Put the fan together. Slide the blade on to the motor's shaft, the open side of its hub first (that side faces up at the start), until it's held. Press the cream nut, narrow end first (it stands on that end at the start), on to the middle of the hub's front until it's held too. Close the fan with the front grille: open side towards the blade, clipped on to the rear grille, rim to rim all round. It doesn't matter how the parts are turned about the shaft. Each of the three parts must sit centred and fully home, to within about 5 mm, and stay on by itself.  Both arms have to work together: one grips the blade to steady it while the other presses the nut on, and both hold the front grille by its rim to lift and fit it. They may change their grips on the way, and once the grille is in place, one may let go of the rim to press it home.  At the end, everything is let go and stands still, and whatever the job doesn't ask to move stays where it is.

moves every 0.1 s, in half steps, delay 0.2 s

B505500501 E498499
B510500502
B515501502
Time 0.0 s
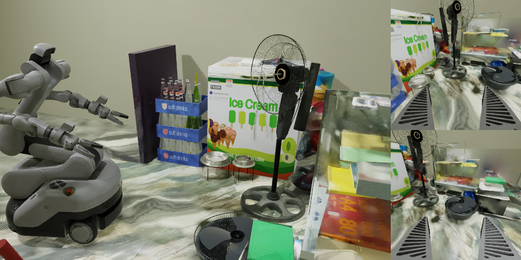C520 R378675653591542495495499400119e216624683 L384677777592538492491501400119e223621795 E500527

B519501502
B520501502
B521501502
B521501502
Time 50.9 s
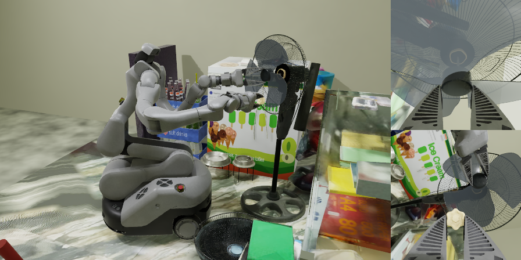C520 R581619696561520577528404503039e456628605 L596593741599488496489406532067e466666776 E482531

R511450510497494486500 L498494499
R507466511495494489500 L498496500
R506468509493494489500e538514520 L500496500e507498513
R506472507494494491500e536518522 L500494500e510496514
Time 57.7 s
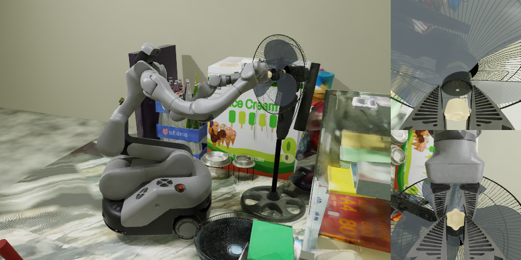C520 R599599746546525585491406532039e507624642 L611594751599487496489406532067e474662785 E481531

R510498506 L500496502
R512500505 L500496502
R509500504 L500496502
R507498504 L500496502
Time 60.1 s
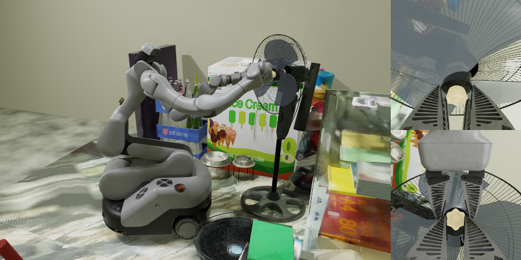C520 R605599750546525585491406532039e511620647 L611594751599487496489406532067e474662785 E481531

R506500499
R505500497
R505500497
R505500497
R505500497
R505500497
R505500497
R505500497
R505500497
R505500497
R505500497500500498522 L500498498500502500522
R505500497500500498522 L500498498500502500522
R500500500500500500513 L498500500500500500515
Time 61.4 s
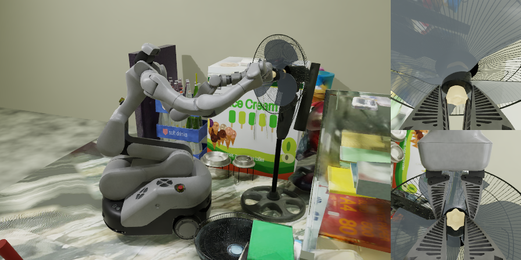C520 R606599750546525585491406532043e511620648 L612593751599487496489406532070e474662785 E481531

L500506502
L500506502
L500506502
L500506502
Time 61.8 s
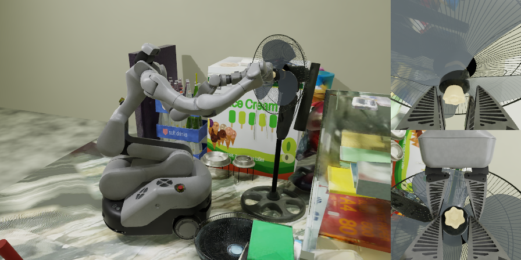C520 R606598750546524585490406532059e511620647 L611592750599486496488406531087e474662785 E481531

L500506502
L500506502
R489500472 L472514503
R480496443 L445518501502500501500
R478496427 L434526506504500501500
R488510427 L445536503511502501500
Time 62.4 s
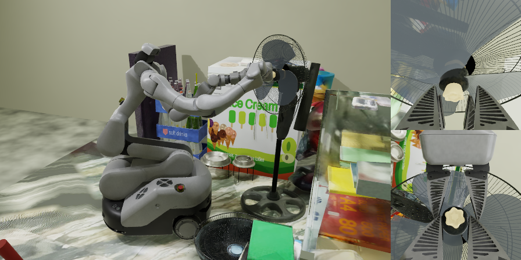C520 R604598745546524586491406532059e510620645 L606592750599486495488406530088e471663787 E481531

R498526426 L458544498516504504500
R504528433 L467542492517504504500
R509532438 L475540490519504503500
R516538438 L483544488523506502500
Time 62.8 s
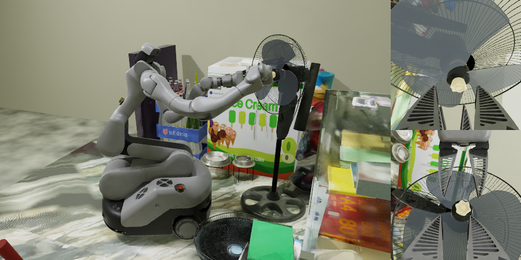C520 R603601734546525585490406533059e507621639 L598597750599487492489404524088e464667791 E481531

R520546437 L485546487525506502500e467504535
R512528458 L490532492517504502500e476504518
R509532461 L492532492517504502500
R511544452498502500500 L490538492521504503500
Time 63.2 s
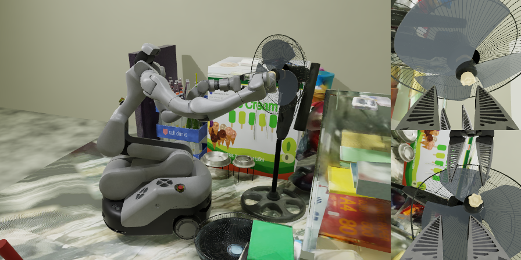C520 R606609723546525585491406532059e506621637 L594604746598489486491401509088e458667799 E481531

R511556444 L489546488525506502500
R507532461 L492532494517504502500
R500536467498504500500 L492532494517504502500
R497548462496506501500 L491538488523506502500
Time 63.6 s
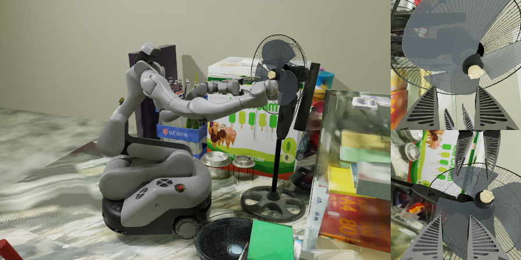C520 R608617715546526585491406533059e505622636 L592609744598492482491400496088e456667804 E481531

R495568454495506503500e469518465 L488546486528506503500
R497542470e478506470 L492530494517504502500
R492542469495506503500 L493530496517504502500
R486552468495508503500 L491536490521504501500e488496517
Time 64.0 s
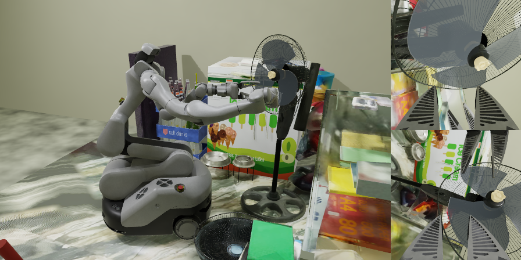C520 R607628709548529583493407536059e500625632 L591616740597496476491402481088e454665811 E481531

R481566464493510504500 L488544486523506502500e488494519
R485550473495506503500 L492534494517504502500
R483554473495506503500 L493532496517504502500
R481558472493508504500 L492536492523504502500
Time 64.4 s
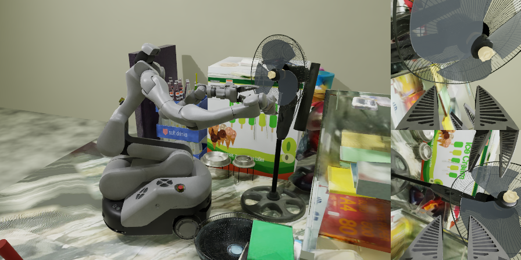C520 R604636704551532580497408539059e494629627 L589621738596499473491405469088e453663814 E481531

R476572469491510504500 L489540490525504502500
R483554473493506504500 L492528492519504501500
R481556474495506505500 L494528491519504501500
R479558472493508504500e452508471 L491532490521506501500
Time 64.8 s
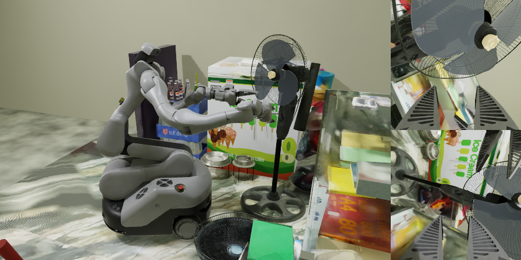C520 R601647700554537576501410543059e486633622 L587628735595505470491410456088e453661819 E481531

R475572467491510504500 L491536488525506500500
R483552473493506504500 L494526493519504502500e499496504
R482554476495506503500 L494526493519504502500e499498502
R481558472493508504500 L491532490521504501500
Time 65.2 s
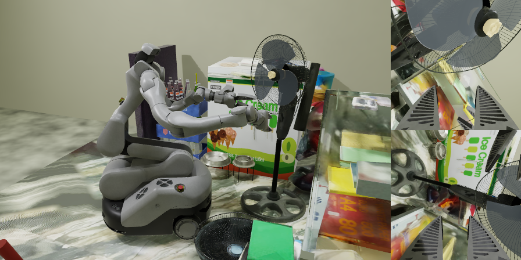C520 R597660695557542571506412548059e477636617 L586634732594510467489419443088e454659822 E481531

R473572467491510504500 L488540486523506502500
R482550476493506504500 L492526494516504500500
R480554478493506506500 L494524493518504500500
R479560472493508504500 L491532488523504501500
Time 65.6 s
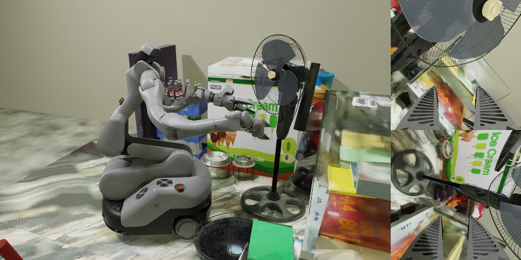C520 R593671690559546566510415551059e469637614 L584640729593516466488427433088e455657824 E481531

R473570467493508504500 L491534490525506500500
R480554476495506503500 L495522495516504500500
R482552478493506504500 L495524495519504502500e503502495
R479556474493508504500 L491532490523504501500e506504492
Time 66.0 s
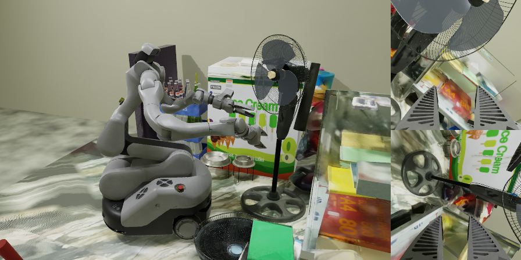C520 R590681686561550561514417554059e463638612 L582646727591520465485436425088e456656825 E481531

R474566469493508504500e463514499 L491534488525506500500
R480552478493506504500e472516503 L494524493516504500500
R477554483495506505500 L497524497518502500500e506502492
R480556478495506503500 L494534491523504502500e509506487
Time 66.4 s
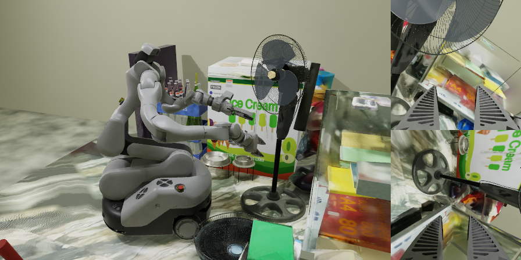C520 R586693680563555555520421557059e456640611 L580652723590526464482448416088e458655825 E481531

R475568473493508504500 L490538486523506502500
R481546480495506503500 L496524493516504500500
R481548482495506503500 L497526495516504500500
R482556476492508502500 L494532493523504501500e508508482
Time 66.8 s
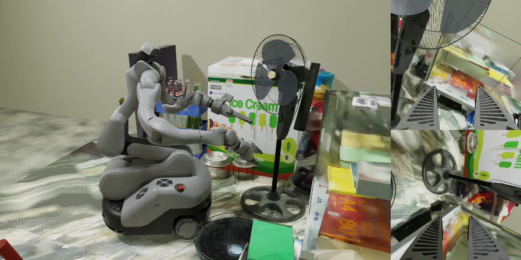C520 R583703676564559550524423559059e452641611 L578658721588532465479459411088e460655823 E481531

R475564473493508504500 L494536491525504502500e508514475
R481544482497504503500 L496524491517504502500
R483544482497506503500e480514509 L496524491516504500500
R482558476493508504500e476518510 L494532491522504499500e506512476
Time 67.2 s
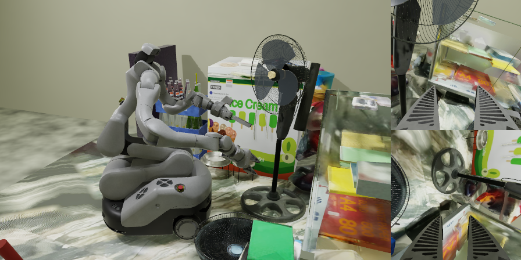C520 R578715671564563544529427562059e446643611 L577665718586538467476474407088e463657820 E481531

R475568473493508504500 L493536489525506500500e504518466
R482548484497506503500 L491528490515504502500
R479550482497506503500 L492528492515502502500
R479558474493508504500 L492534492521504503500
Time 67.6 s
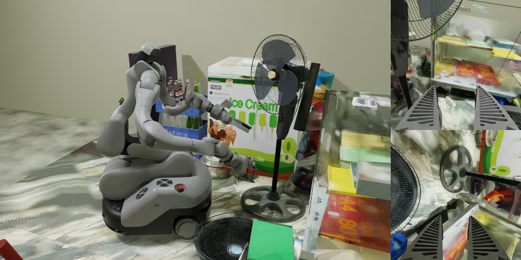C520 R575726667565566538534430563059e443646613 L575671716585542469472487405088e465658816 E481531

R475568473493508504500 L493534489525506500500e501520454
R483548482495506503500 L498520492516504500500e487528454
R483548480495506503500 L489518488505502503500
R479558474493508504500 L495508497
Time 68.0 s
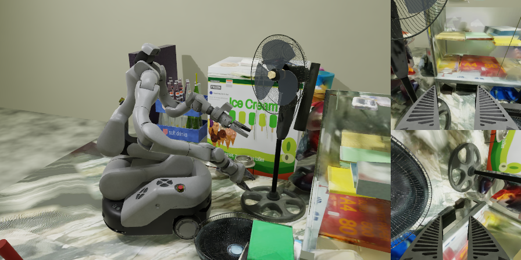C520 R571737662565569532538434565059e439648614 L574677714584547473469501405088e465660811 E481531

R474568471493510504500 L498506500e480518476
R483546480497506503500 Le474522469
R483546482497506503500 L492508494
R480558476493508504500 L495504497
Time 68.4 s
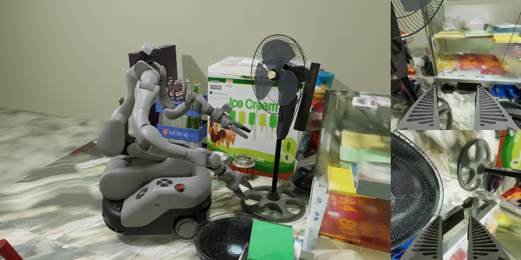C520 R567748657565572525543438565059e437651617 L574678714585546474469502405088e463663807 E481531

R477562475493508504500 Le485512479
R485544481495506503500 Le482516476
R490536484496506501500 L493506496
R492534483496506501500 L496504499
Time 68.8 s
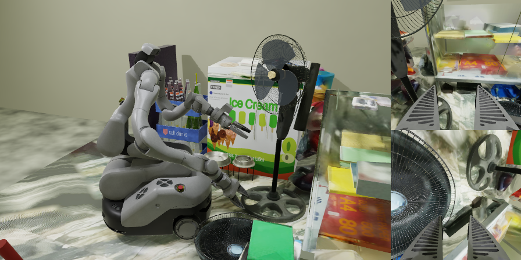C520 R563759653564575519548442566059e435653619 L574678714584547473469502405088e460665804 E481531

R492530485
R495522489498502500500 Le487508483
R498518490496502501500 Le487510481
R500514492 L495504495
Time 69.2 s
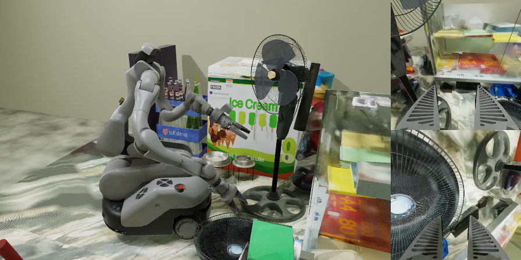C520 R560766650563576516550444566059e434655621 L574678714585547474469502405088e459666802 E481531

R502510493498502500500
R503506495
R503506495
R501508494498502499500
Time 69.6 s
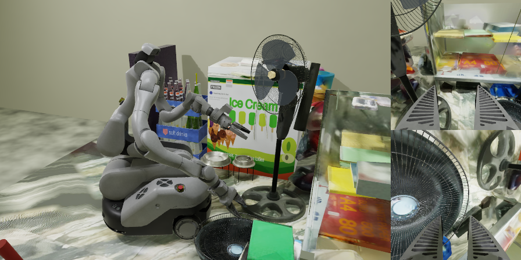C520 R560768649563577514552446566059e434656622 L574678714584547473469501405088e457667801 E481531

R503506495 Le492506485
R501506496 Le492506485
R499504496 L497502497
hold
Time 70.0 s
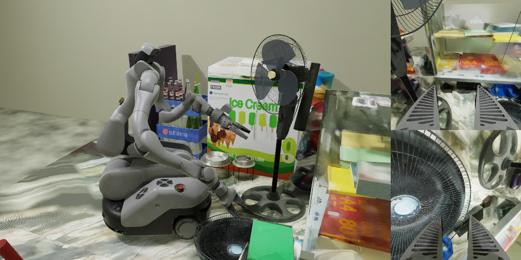C520 R559770648563577512552446566059e434657623 L574678714584547474469501405088e457668800 E481531

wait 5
B500502494
B499502489
B499503484
B498503481
B497504480
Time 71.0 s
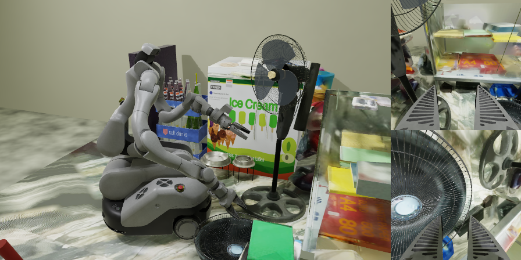C520 R558770647563576512553446566059e433657623 L573678712584547472468501405088e457668799 E481531

B496504480
B496504480
B496504480
B496504480
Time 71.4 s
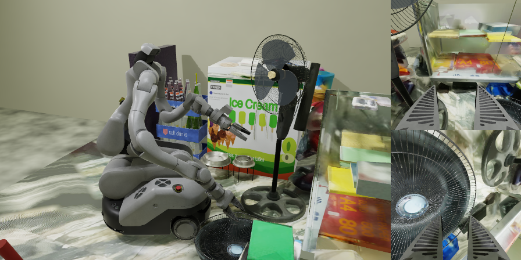C520 R555770642564576509555446563059e428657624 L572678707583547469465501407088e459668799 E481531

B496504480
B495504480
B495504480
B495504480
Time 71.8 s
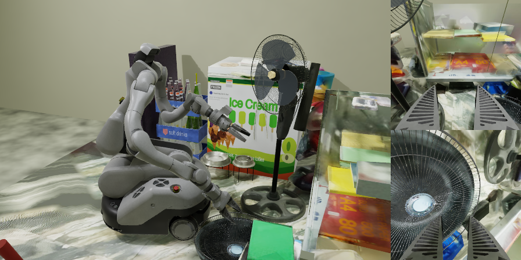C520 R551770639564576507558446561059e424657625 L571678703582547466461501408088e461668798 E481531

B495504480
B496504480
B496504480
B496503480
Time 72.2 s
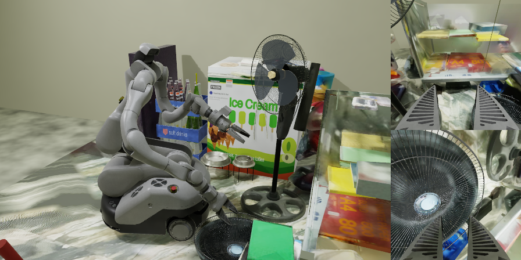C520 R546770635564576504560446559059e419657626 L569678698580547463458501409088e463668798 E481531

B496503480
B495503480
B495504480
B495504480
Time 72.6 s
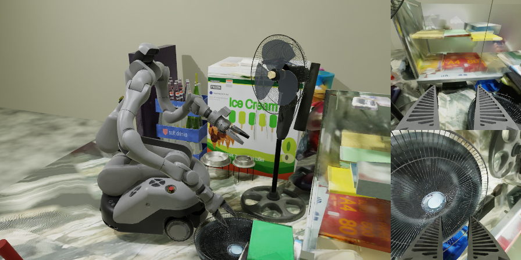C520 R541770631565576501563446556059e414657628 L567678693578547459453501411088e465668797 E481531

B495504480
B496504480
B496504480
B496504480
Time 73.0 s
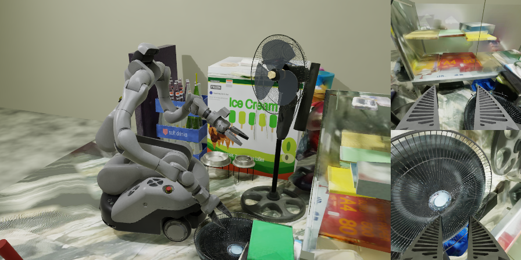C520 R536770627565576499565446554059e409657629 L564678689577547456450501413088e467668797 E481531

B495503480
B495503480
B495503480
B495504480
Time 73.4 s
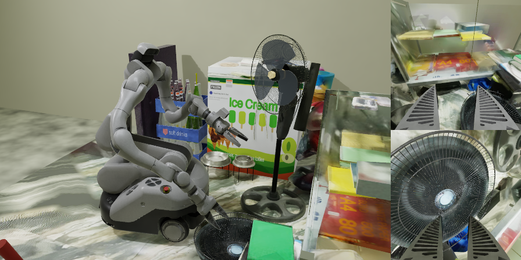C520 R532770624564576496567446551059e404657631 L562678684575547453447501416088e469668796 E481531

B495504480
B495504480
B496504480
B496503480
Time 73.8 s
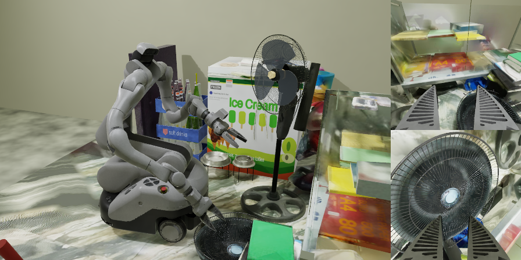C520 R526770621564576494569446548059e399657633 L559678680573547450443501418088e471668795 E481531

B496503480
B495503480
B495503480
B495504480
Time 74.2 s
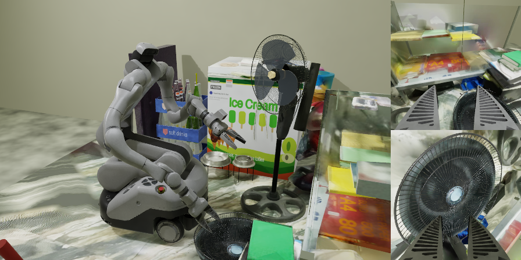C520 R522770618564576491571446546059e395657635 L557678676571547448440501420088e473668794 E481531

B495504480
B495504480
B495503480
B495503480
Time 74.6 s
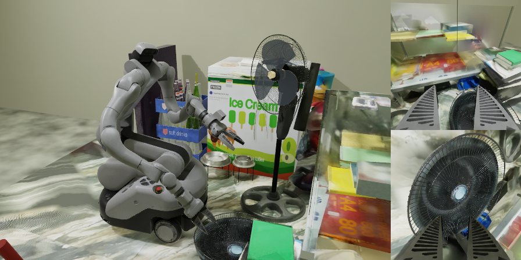C520 R517770615564576489572446543059e391657637 L554678672569547445437501422088e475668794 E481531

B495503480
B495503480
B495504480
B496504480
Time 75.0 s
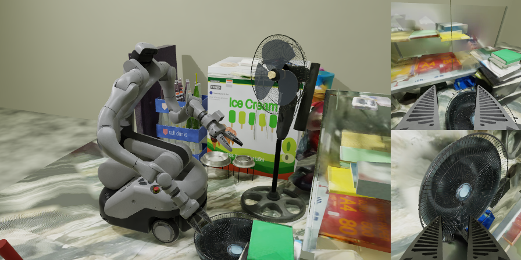C520 R511770613563576486574446540059e386657640 L550678667567547442434501425088e477668793 E481531

B496504480
B495503480
B495503480
B495503480
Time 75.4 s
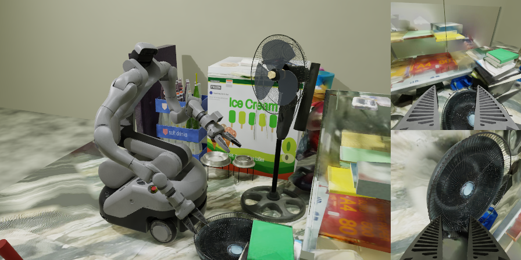C520 R506770610562576484576446537059e382657643 L547678664564547439431501428088e479668792 E481531

B495503480
B495503480
B495503480
B495503480
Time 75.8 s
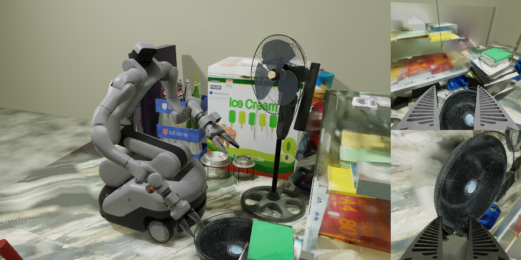C520 R499770608562576481577446533059e377657646 L543678659561547437428501431088e480668790 E481531

B495503480
B495503480
B496503486
B497502492
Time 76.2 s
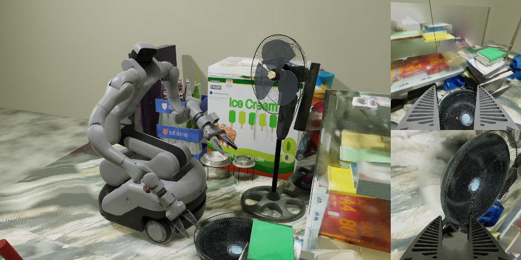C520 R494770606561576479578446531059e374657648 L540678656559547434425501433088e482668789 E481531

hold
hold
hold
hold
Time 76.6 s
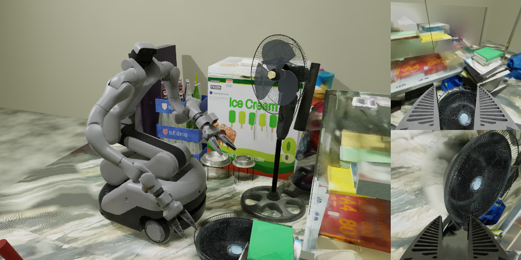C520 R492770606561576478579446529059e372657650 L538678655558547433424501435088e483668789 E484530

E688445
E688445
E646477
E574499
E518500
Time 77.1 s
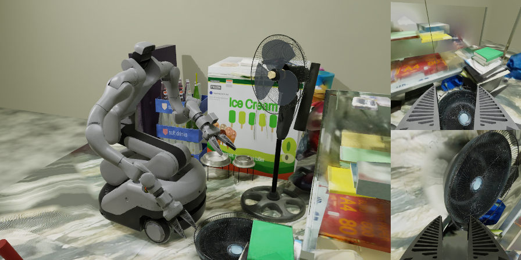C520 R492770606561576478579446529059e372657650 L538678655558547433424501435088e483668789 E507521

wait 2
L502500500e502500498
L511500494e503498497
L524502487499500494500e508496498
L537498480496500489500e515494503
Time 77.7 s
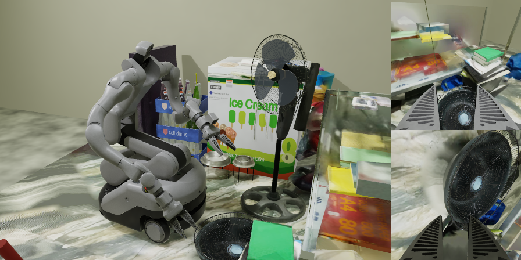C520 R492770606561576478579446529059e372657650 L539679654557547433424501435088e483668789 E519521

L543496472493502487500e520492506
L553492468494504483500e523490503
L553488462495508477500e526488505
L552486458496512470500e528486506
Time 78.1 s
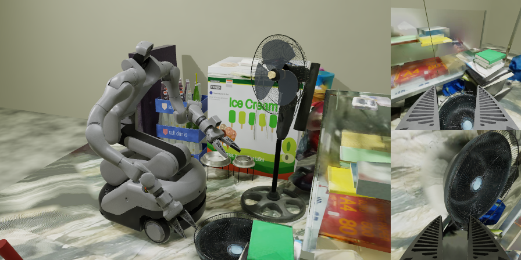C520 R492770606561576478579446529059e372657650 L545680650560542432424505436088e485667789 E519521

L546486456499518465500e530486508
L531490453504524460500e530484508
L512498448509532457500e532482507
L492516451515538456500e533480509
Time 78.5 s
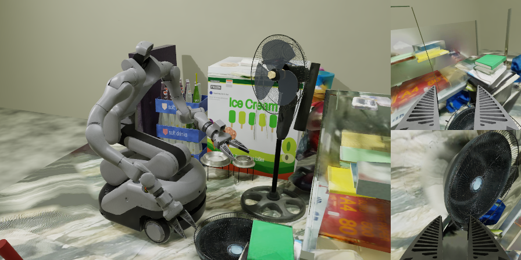C520 R492770606561576478579446529059e372657650 L554679642560528425420521444088e490665790 E519521

L474540456521544453500e533480511
L456572468529550453500e533478511
L444604487538552455500e531478510
L441634511546552457500e529478510
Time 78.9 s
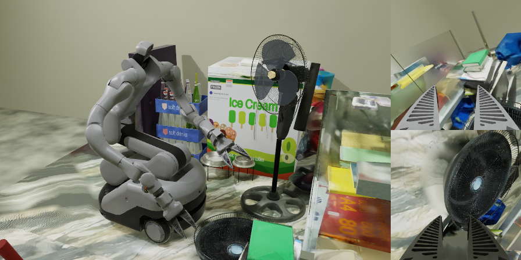C520 R492770606561576478579446529059e372657650 L549687633543523413419553474088e496661792 E519521

L441660539551552463500e528478508
L451674570556550466500e526478509
L466682599559548469500e524480509
L480672619556542474500e522482508
